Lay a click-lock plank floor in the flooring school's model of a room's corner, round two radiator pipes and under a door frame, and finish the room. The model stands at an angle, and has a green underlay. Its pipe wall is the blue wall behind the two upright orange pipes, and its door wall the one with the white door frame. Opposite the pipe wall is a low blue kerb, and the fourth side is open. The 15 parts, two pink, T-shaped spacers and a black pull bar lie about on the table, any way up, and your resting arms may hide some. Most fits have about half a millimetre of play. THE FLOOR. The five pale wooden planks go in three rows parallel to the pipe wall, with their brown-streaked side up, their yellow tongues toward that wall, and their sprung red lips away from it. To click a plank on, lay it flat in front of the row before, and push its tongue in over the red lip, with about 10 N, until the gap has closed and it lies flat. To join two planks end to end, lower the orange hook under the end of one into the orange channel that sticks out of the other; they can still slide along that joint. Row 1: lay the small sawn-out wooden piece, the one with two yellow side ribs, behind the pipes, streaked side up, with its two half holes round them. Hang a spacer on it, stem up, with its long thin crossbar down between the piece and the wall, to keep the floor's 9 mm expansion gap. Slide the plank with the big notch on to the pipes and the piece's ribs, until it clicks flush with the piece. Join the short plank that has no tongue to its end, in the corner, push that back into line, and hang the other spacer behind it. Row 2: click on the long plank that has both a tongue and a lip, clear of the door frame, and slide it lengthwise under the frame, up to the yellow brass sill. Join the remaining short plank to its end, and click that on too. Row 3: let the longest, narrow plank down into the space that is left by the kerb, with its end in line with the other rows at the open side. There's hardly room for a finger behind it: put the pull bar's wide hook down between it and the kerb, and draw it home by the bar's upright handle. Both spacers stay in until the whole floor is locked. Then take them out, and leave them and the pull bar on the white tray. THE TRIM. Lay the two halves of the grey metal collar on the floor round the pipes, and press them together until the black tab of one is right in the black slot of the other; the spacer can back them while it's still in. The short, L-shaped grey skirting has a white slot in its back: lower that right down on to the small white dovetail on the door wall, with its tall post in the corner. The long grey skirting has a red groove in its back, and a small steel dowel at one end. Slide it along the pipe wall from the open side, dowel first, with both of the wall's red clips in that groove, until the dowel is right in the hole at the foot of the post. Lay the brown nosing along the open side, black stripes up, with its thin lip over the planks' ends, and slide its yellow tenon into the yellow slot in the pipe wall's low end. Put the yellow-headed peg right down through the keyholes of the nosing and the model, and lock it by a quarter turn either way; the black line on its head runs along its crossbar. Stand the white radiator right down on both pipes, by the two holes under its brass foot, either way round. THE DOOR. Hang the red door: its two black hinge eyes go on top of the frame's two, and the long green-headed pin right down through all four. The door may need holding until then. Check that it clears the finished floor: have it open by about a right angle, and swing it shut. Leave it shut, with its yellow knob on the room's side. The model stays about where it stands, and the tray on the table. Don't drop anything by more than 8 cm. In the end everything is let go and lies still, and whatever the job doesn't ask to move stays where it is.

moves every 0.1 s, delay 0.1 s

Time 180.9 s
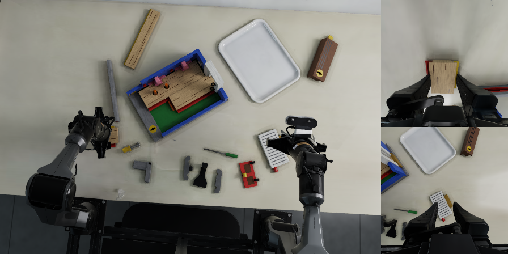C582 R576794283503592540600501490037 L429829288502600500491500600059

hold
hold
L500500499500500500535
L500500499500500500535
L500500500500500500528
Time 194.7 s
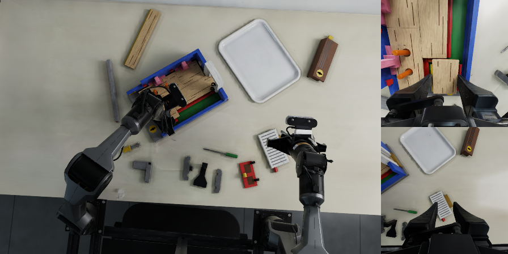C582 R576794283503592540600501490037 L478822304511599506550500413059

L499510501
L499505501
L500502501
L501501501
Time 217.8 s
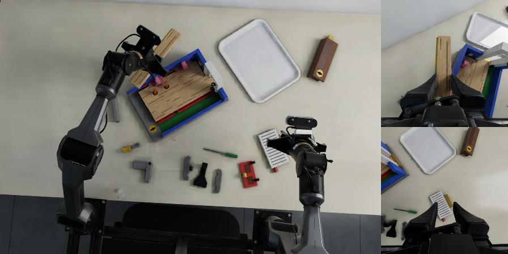C582 R576794283503592540600501490037 L475800345536587535578492438034

L533492426497519495490
L532496427498519495490
L530505432499518495490
L528512436499517495490
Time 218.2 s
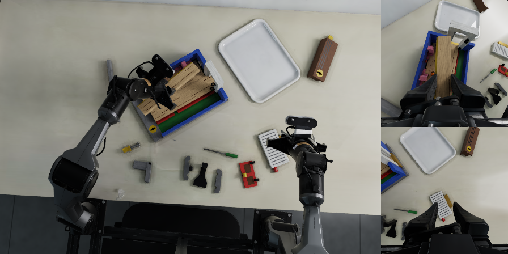C582 R576794283503592540600501490037 L487799316547586520560485422034

L524523456499513496490
L521531474500509497490
L516532493501504498490
L511533504
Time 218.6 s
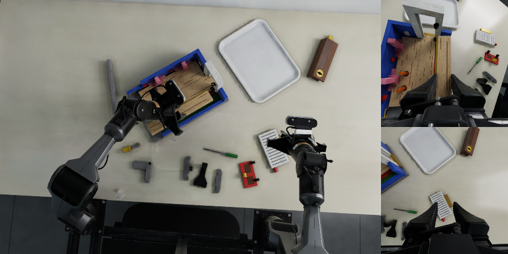C582 R576794283503592540600501490037 L493806304552584513550482415034

L507527507
L505520506
L503511503
L502506501
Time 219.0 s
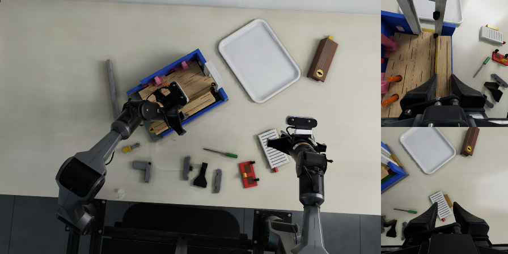C582 R576794283503592540600501490037 L495815306553584514550483415034

L501503500
L501503499
L501503499
L501503499
L501503499
L501503499
L501503499
L501502499
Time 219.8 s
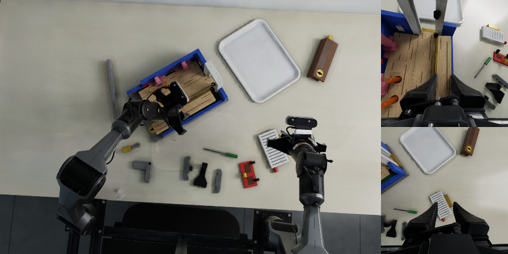C582 R576794283503592540600501490037 L495815306553584514550483415034

hold
hold
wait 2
L502508500
L503516501
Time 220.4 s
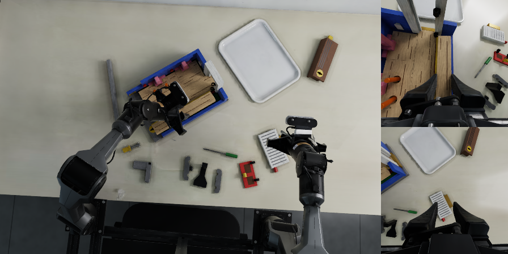C582 R576794283503592540600501490037 L495816306553584513550482415034

L503516502
L502512503
L505506505
L509503507
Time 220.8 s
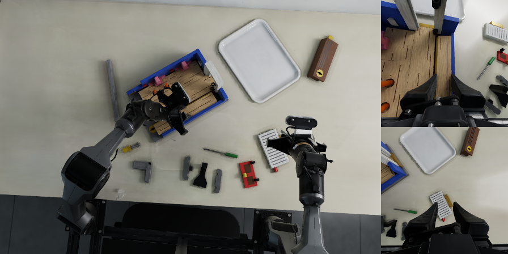C582 R576794283503592540600501490037 L497820306553584512549481415034

L508501507
L505500505
L501500503
L500500503
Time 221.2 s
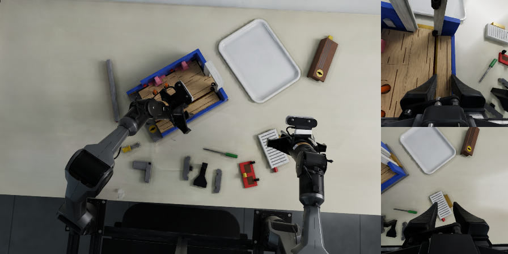C582 R576794283503592540600501490037 L499821307553584512549481415034

L500499503
L500499503
L500499503
L500499503
L500498503
L500498502
L500499502
L500499502
L500499502
L500499502
L500499502
L499499502
L499499502
L499499502
L500499502
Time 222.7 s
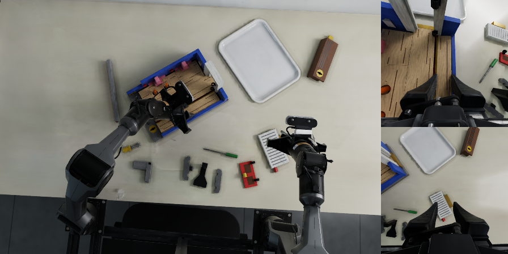C582 R576794283503592540600501490037 L499821308553584513549482415034

L500499502
L500499502
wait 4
R493494501499500501500 L500500500500500500514
R485488502498501501500 L500500499500500500508
R463491503495502503500 L500500499500500500505
R445497502492504504500
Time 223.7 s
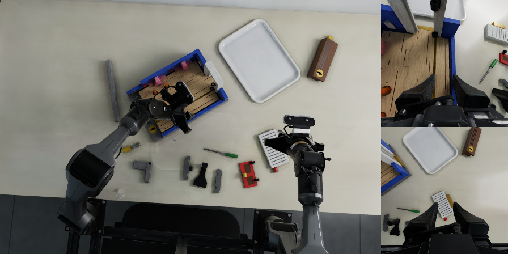C582 R570792284501592538600503491037 L500821308553584513549482415042

R431508496491506503500 L499491500
R425515490491507502500 L498481500
R425522483493508500500 L497470500499499500500
R426525478495508499500 L496462498
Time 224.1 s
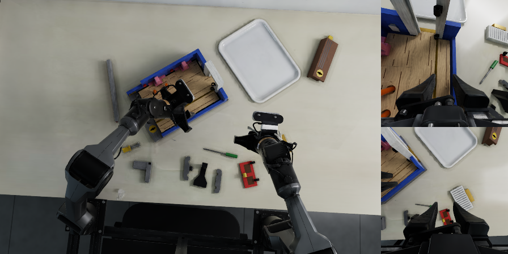C582 R545796281500596528599504486037 L500817309552584515550483415042

R431528472498508498500 L479457500498495501500
R435529468500507497500 L461455503498491502500
R444530468503506498500 L440457504497484504500
R453531468503505499500 L427461503497480506500
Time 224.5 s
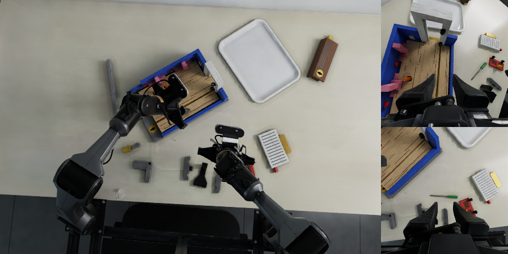C582 R522806270505596526598500480037 L491801311550584519557483420041

R466530473503504499500 L418471497496477507500
R477529478503503499500 L415478491496476508500
R488524486 L413485484496474508500
R495520492 L413488480496472508500
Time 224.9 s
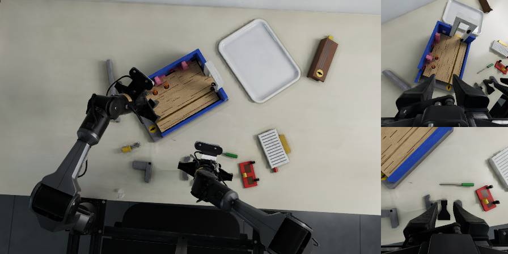C582 R512815262506595529597501477037 L464790311537588530578488439041

R499513497 L415494474496471508500
R501507499 L417498470496471508500
R502503500 L426505467496473507500
R503502500 L434509467497475506500
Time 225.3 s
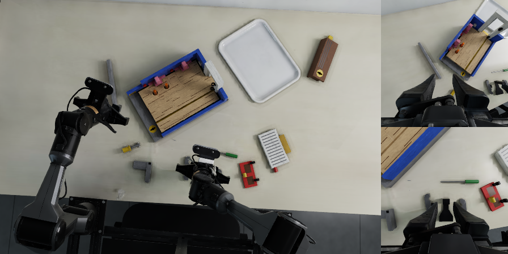C582 R511818262506595530597501476037 L437787304518590539595494468041

R503502500 L448515470497479505500
R503502500 L459518473498483504500
R503502500 L473518482499489503500
R502502500 L484517489500493502500
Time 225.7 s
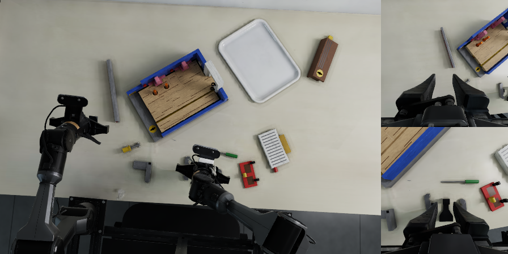C582 R511818262506595530597501476037 L422791295506592539599499488041

R502502499 L492511494500497501500
R501502499 L495506496
R502502500 L496503497
R501501500 L497503497
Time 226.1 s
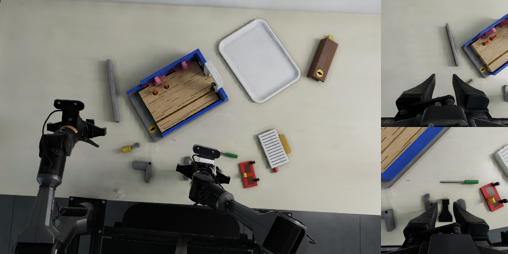C582 R511818262507595530597501476037 L421793294505592539600499491041

L498503497
L498503497
L498503497
L498503497
L498503497
L498503497
L498503497
L498503497
L498503497
L499502498
hold
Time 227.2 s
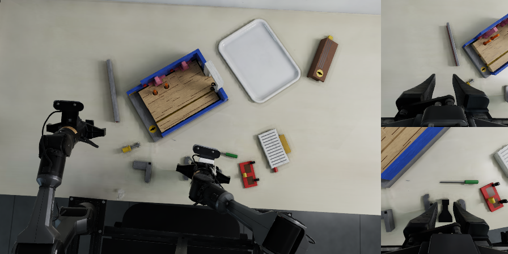C582 R511818262507595530597500476037 L420794294504592539600499491041

hold
hold
R501508501
R501515502
R501518503
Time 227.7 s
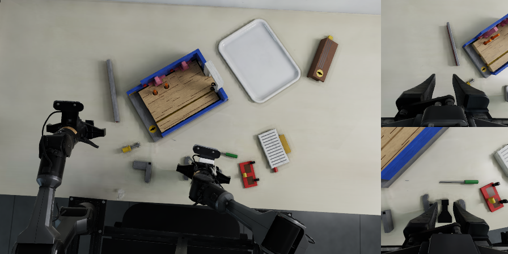C582 R512820262508595530597500476037 L420794294504592539600499491041

R499515504
R499509504
R500507504
R501507503
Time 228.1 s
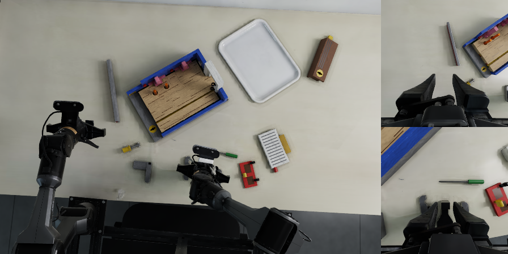C582 R512824262507595530597500477037 L420794294504592539600499491041

R501508503
R500508503
R500508503
R500506503
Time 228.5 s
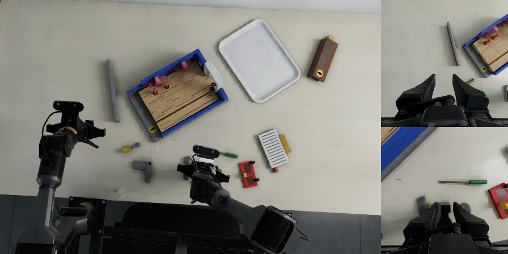C582 R512827263507595530597500477037 L420794294504592539600499491041

R501503502
R501501502
R501500502
R501500502
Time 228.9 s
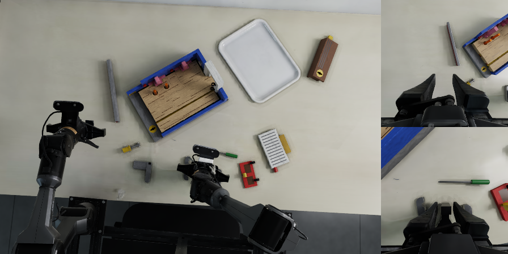C582 R512828263507595530597500477037 L420794294504592539600499491041

hold
hold
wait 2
R500500500500500500462
R500500500499500500462
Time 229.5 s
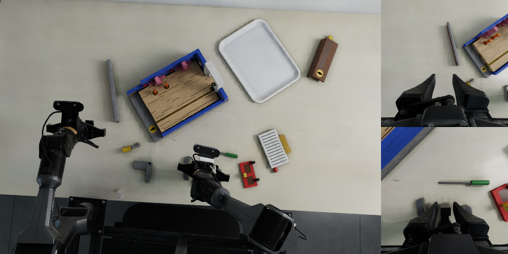C582 R512828263507595530597500477030 L420794294504592539600499491041

R500500500500500500478
R500500500500500500483
R499500500500500500483
R499500500500500500483
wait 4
R500491500
R499482500
R495470504500498501490
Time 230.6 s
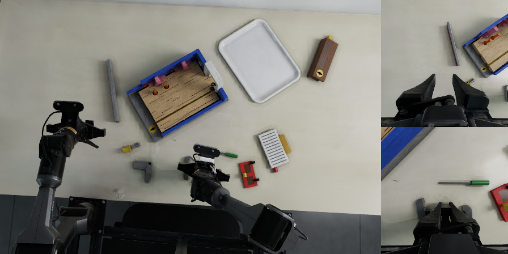C582 R512828263508595530597500476018 L420794294504592539600499491041

R490460510500497501490
R477455527499490502490
R468455540499484502490
R463458554499477502490
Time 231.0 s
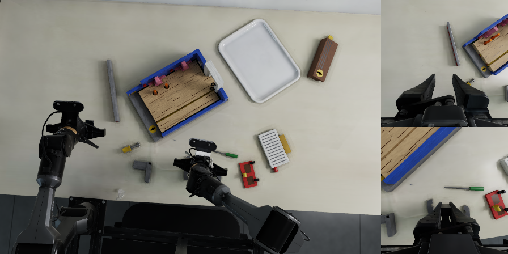C582 R506815271504595530599501484018 L420794294504592539600499491041

R463464560499474502490
R469471566501471501490
R472475570503470502490
R479482572505469502490
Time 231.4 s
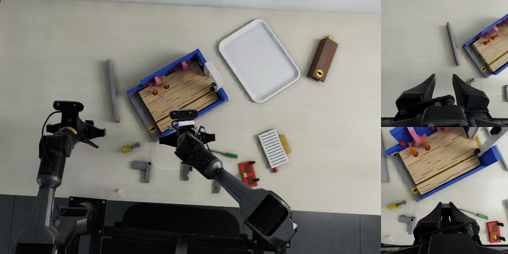C582 R496807290495595530599502510018 L420794294504592539600499491041

R483486573507469502490
R490495564509473501490
R494502556509477501490
R495512535507485502490
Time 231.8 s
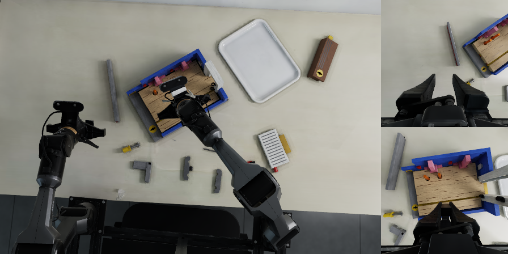C582 R493808316485594532590500543018 L420794294504592539600499491041

R494518519505491503490
R493514508504496503490
R493510503503498502490
R494502502502498502490
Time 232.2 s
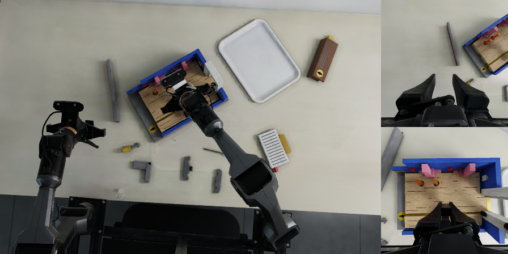C582 R493816320482593533587500548018 L420794294504592539600499491041

R494496502502499503490
R494493501502499503490
R495492501503499502490
R495492501502499502490
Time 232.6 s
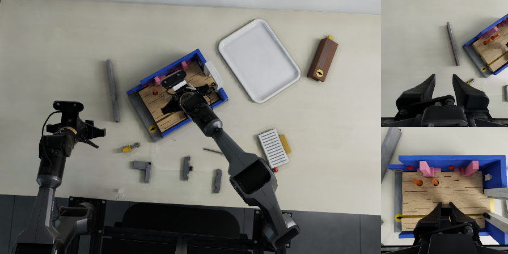C582 R493817320482593533587500549018 L420794294504592539600499491041

R494491501502499502490
R494490502502499502490
R494490502502499503490
R494490502502499503490
R494490502502499502490
R495490502502499502490
R494490502502499502490
R494490502502499502490
R494490502502499503490
R494491502502499503490
R494490502502499502490
R495490502502499502490
R494490502502499502490
R494490502502499503490
R494490502502499503490
R494490502502499502490
R494490502502499502490
R495490502502499502490
R494490502502499503490
R494490502502499503490
R494490502502499502490
R495490502502499502490
R494490502502499502490
R494490502502499503490
R494490502502499503490
R494490502502499502490
R495490502502499502490
R495490502502499502490
R494490502502499503490
R494490502502499503490
R494490502502499502490
R495490502502499502490
R494490502502499502490
R494490502502499503490
R494490502502499503490
R494490502502499502490
R495490502502499502490
R495490502502499502490
R494490502502499503490
R494490502502499503490
R494490502502499502490
R495490502502499502490
R495490502502499502490
R494490502502499503490
R494490502502499503490
R494490502502499502490
R495490502502499502490
R495490502502499502490
R494490502502499503490
R494490502502499503490
R494490502502499502490
R495490502502499502490
R495490502502499502490
R494490502502499503490
R494490502502499503490
R494490502502499503490
R495490502502499502490
R495490502502499502490
R495490502502499502490
R495490502502499503490
R494490502502499503490
R495491502502499502490
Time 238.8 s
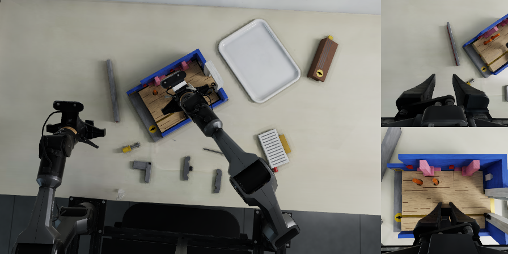C582 R493817320482593533587500549018 L420794294504592539600499491041

R495491502502500502490
R495491502502500502490
R495491502502500502490
R495491502502499502490
R495491502502499502490
R495491502502500502490
R495491502502500502490
R495491502502500502490
R495491502502499502490
R495491502502499502490
R495491502502499502490
R495491502502500502490
R495495500504499503490
R495498498505499504490
R495497499505499504490
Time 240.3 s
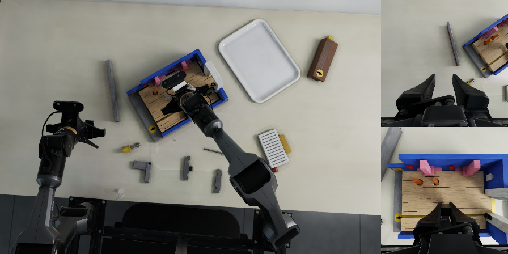C582 R493818320481592533587500549018 L420794294504592539600499491041

R496493500504499503490
R496490501503500503490
R496490501503500502490
R496490501503499502490
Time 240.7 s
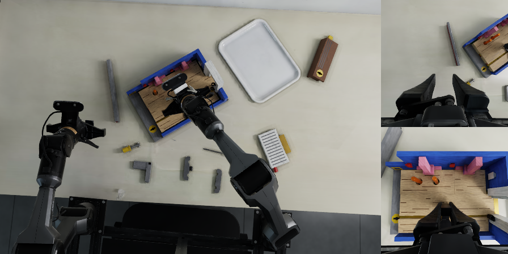C582 R493819319480591535587500550018 L420794294504592539600499491041

R496490501502499502490
R496490501502499502490
R496490501502500502490
R496490500502499502490
R496490500502499502490
R496490500
R495490500502499502490
R495490500502499502490
R496490500
R496490500
R496490500502499502490
R496490500
R496490500502499502490
R495490500502499502490
R495490500502499502490
R496491501
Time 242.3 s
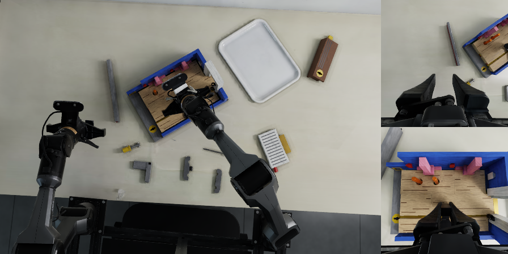C582 R493819319479591535587500550018 L420794294504592539600499491041

R497492501
R496492501
R496492501
R496492500
R496492501
R496492501
R497492501
R497492501
R496492501
R496492500
R496492500
R497492501
R496492501
R496493501
R496493500
R497493501
R497493501
R497493501
R496493500
R496493500
R497494501
R498495501
R498495500
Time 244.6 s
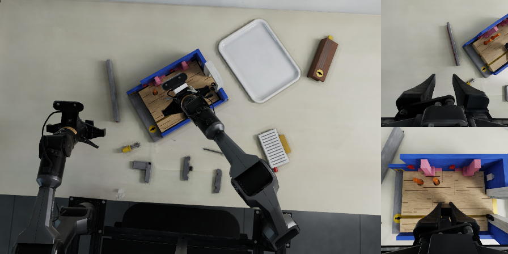C582 R493818320479591536587500550018 L420794294504592539600499491041

R499494497
R501494495
R500494496
R500496496
R500498496
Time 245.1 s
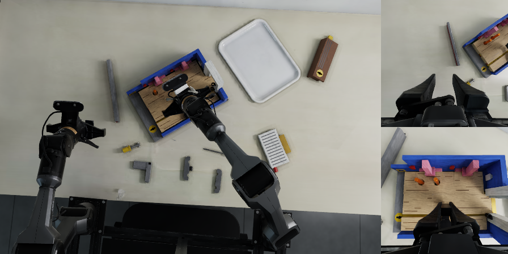C582 R493817319478590537587501550018 L420794294504592539600499491041

R500499497
R500502498
R500505498
R499508499
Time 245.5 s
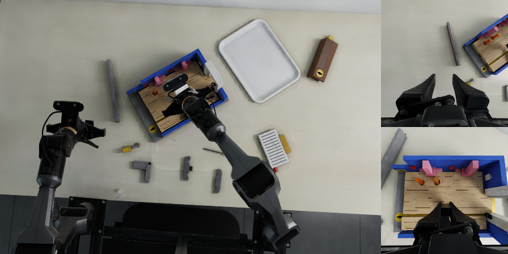C582 R493817319478590537587501550018 L420794294504592539600499491041

R499511500
R499510500
R499508500
R499504500
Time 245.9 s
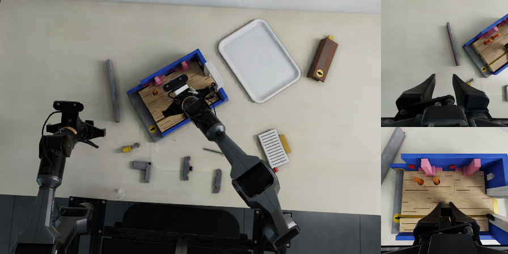C582 R493819319478590537587501550018 L420794294504592539600499491041

R499502499
R499502499
R499502499
R499502499
R499502499
R499502500
R499502500
R499502500
R499502499
R499502499
R499502500
R499502500
R499502500
hold
R497502504
R495502509
R494501512
